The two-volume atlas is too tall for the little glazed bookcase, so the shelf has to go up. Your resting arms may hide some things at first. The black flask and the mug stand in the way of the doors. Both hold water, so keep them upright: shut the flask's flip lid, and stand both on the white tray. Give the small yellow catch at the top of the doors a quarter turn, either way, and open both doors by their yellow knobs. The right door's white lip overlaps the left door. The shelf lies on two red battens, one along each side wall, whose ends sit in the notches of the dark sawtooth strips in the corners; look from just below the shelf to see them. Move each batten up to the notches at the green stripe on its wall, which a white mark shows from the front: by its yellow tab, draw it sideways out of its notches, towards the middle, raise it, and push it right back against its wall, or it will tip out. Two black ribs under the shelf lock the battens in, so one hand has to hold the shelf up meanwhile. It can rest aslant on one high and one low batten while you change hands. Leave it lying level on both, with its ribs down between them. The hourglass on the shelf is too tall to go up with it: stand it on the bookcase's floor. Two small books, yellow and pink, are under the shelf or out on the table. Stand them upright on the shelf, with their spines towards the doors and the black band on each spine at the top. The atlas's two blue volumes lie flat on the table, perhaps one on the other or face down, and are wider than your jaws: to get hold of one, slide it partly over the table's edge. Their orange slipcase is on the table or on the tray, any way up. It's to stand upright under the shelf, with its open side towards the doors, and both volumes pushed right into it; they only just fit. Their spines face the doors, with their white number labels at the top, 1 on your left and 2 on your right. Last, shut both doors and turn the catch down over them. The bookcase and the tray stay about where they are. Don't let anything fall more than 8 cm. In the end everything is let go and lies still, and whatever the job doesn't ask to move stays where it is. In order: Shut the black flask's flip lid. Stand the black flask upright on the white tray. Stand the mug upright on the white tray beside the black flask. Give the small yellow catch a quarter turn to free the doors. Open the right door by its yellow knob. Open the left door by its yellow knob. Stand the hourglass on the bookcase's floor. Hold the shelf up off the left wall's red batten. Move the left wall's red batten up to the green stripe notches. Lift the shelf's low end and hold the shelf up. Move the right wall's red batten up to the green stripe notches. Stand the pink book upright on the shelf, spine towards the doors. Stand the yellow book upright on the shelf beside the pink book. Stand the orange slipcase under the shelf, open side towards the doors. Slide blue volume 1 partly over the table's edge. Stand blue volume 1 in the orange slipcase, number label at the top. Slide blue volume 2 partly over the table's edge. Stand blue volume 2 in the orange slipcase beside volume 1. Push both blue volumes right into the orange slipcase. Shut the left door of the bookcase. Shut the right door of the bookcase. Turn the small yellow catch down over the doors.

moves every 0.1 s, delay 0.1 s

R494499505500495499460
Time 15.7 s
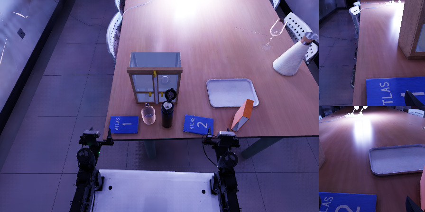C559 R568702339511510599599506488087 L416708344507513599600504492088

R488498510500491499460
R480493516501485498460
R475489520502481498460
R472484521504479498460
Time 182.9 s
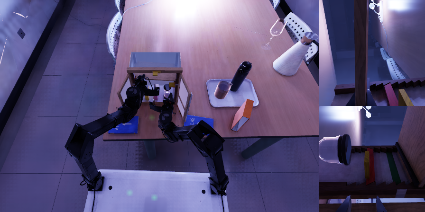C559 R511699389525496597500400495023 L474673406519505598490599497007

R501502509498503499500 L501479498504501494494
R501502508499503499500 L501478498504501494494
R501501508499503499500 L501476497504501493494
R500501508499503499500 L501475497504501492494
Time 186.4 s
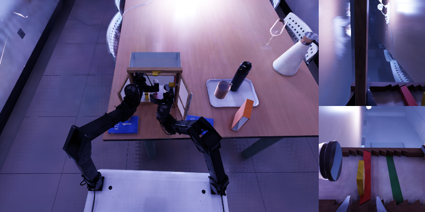C559 R513698398532496595499400496023 L474665405519500598498600500007

R501503509
R500503507
R500503508
R501502509
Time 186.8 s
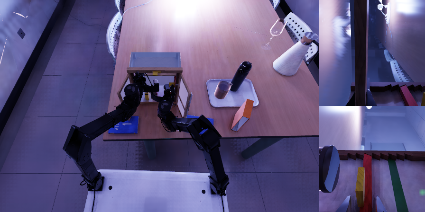C559 R514698402532496595498400497023 L474665405519500598498600500007

R502502509
R501502509
R501503509
R500503506
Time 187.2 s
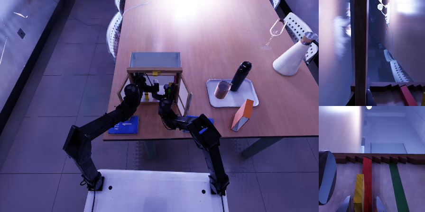C559 R515698405532496595498400497023 L474665405519500598498600500007

R500502503
R499502501
R499502501
R499502501
R499502501
R499502501
hold
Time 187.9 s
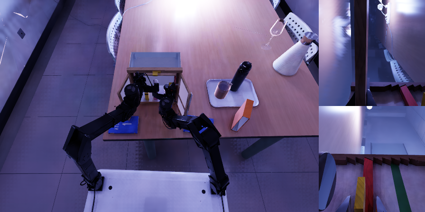C559 R516698406531497595498400497023 L474665405519500598498600500007

hold
hold
hold
R500500500500500500476
R500500500500500500476
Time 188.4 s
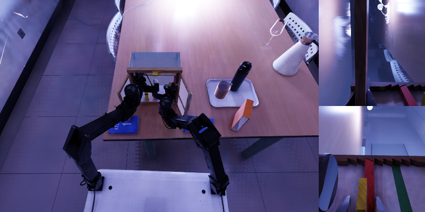C559 R515699406531497595498400497017 L474665405519500598498600501007

R500500500500500500489
R500499500500500500494
R500499500500500500494
R500499500500500500493
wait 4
R496499500
R493499500
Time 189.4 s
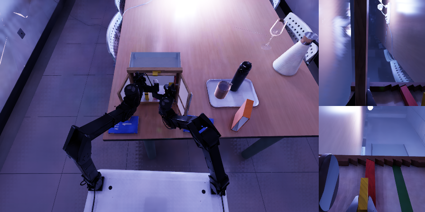C559 R515699406531497595498400498007 L474665405519500598498600501007

R492499500
R490499500
R490499500
R489499500
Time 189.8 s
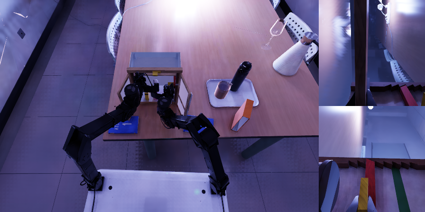C559 R513699407532497595498400498007 L474665405519500598498600501007

R491499500
R495500499
R499501499
hold
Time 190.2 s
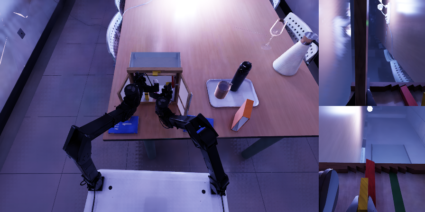C559 R511698407531497595498400497007 L474665405519500598498600501007

hold
R499498499
R499495499
R499495499
R500492499
R500489499
R500487499
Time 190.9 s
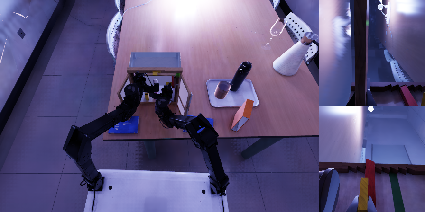C559 R511698407531498595498400498007 L474665405519500598498600501007

R500487499
R499489499
R499489499
R500489499
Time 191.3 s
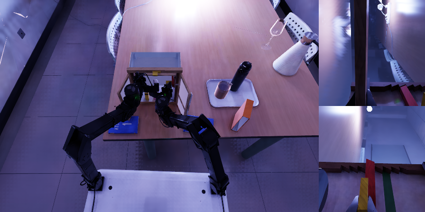C559 R511695407531498595498400498007 L474665405519500598498600501007

R500488499
R500487499
R500489499
R500489499
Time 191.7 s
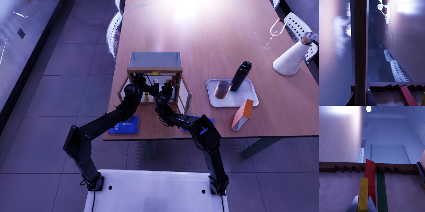C559 R511692406531498595498400498007 L474665405519500598498600501007

R500489499
R500488499
R500487499
R500489499
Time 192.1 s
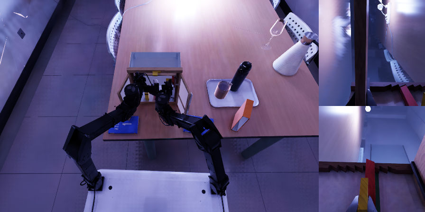C559 R511690406531498595498400498007 L474665405519500598498600501007

R500492499
R500495499
R499495499
R499495499
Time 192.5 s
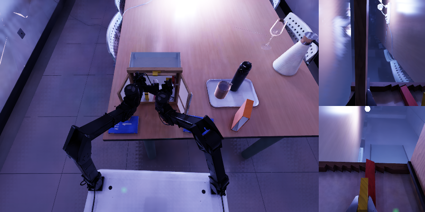C559 R511688406531498595498400498007 L474665405519500598498600501007

R500495499
R500495499
R500495499
R500495499
R500495499
R500495499
R500497500
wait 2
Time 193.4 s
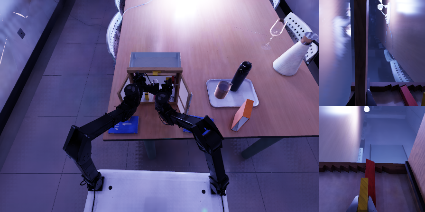C559 R511687406530497595498400498007 L474665405519500598498600501007

hold
R501499500500502500493
R502499500
R503501499500505499493
R504503499500506499493
R504505501500505499493
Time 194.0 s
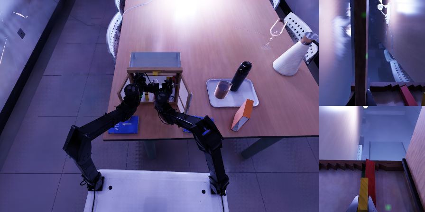C559 R511686406534496594498400497007 L474665405519500598498600501007

R504506502500504499493
R506505501500501499493
R508504501499499500493
R509503501499497500493
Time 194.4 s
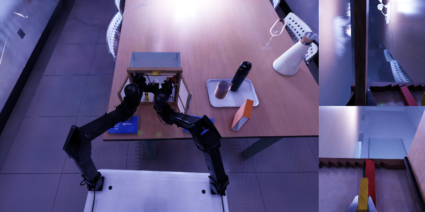C559 R512687406536496593497400497007 L474665405519500598498600501007

R507500500500496500493
R508501499
R509501500
R506500500
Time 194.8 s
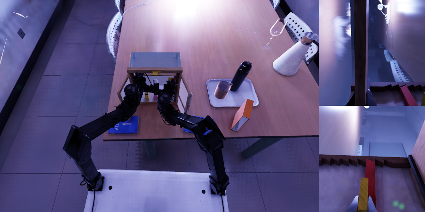C559 R515688406532497595496400498007 L474665405519500598498600501007

R503500500
R503500500
R503500500
R503500500
R503500500
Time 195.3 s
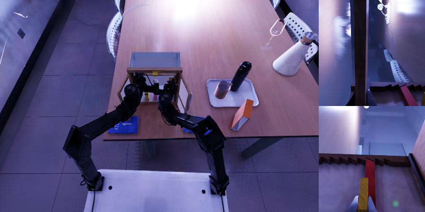C559 R515688406532497595496400498007 L474665405519500598498600501007

R503500500
R503500500
R503500500
R502500500
R502500500
R502500500
R502500500
R502500500
R502500500
R502500500
R502500500
hold
hold
R502500500
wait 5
R502500500500501500517
R502500500500501500517
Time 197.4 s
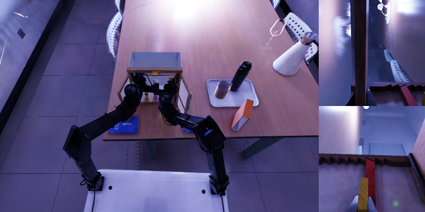C559 R515688406532496595497400497007 L474665405519500598498600501007

R499500500500500500513
hold
hold
hold
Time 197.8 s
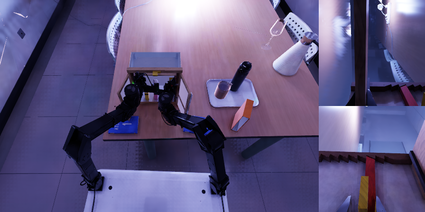C559 R516688406534497594497400498022 L474665405519500598498600501007

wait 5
R498500494
R496500487
R494503475
R492505467
R490504463499494499500
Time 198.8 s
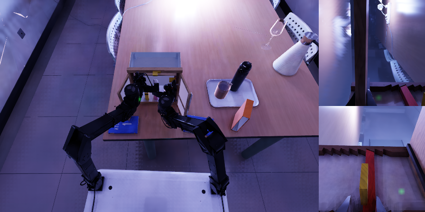C559 R516688400535496594498400497023 L474665405519500598498600501007

R488501461499489497500
R487499474500489498500
R490496475498486498500 L500507500
R494493470496482496500 L500513500
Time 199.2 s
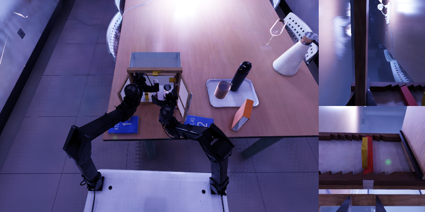C559 R517687388531496595497400497023 L474665405519500598498600501007

R492493475496483497500 L501514500
R494496479498484499500 L501521501
R499498480499484499500 L501527501497500501494
R501495481500485500500 L501529501497500502494
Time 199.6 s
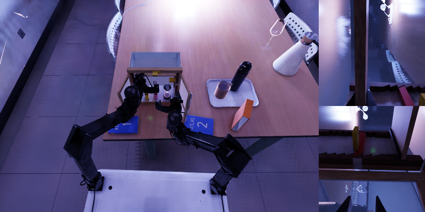C559 R520682379518497598498400497023 L474667405519497598499600503007

R499496485500487500500 L501525501
R493503491498490499500 L501522501
R488506496498492498500 L501520501
R487508497497493498500 L501519501
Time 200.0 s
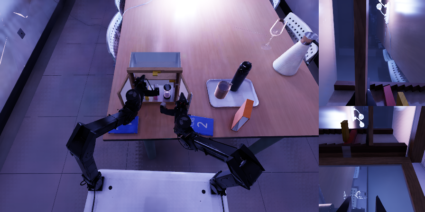C559 R523678374511495599500400495023 L474674405519498598499600502007

R488508497498493498500 L501517500
R488508498498493498500 L501515500
R488507498498494498500 L502514501
R488506498498494498500 L501515501
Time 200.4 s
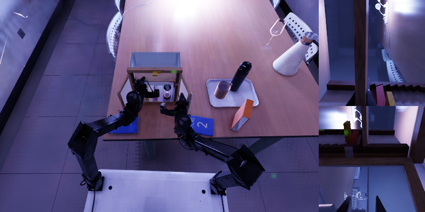C559 R523679374510495599500400495023 L474677405519498598499600502007

R488506498498494498500 L501517500
R488506498498494498500 L502516500498501502494
R488506498498494498500 L501512500
R488506498498494498500 L501509500
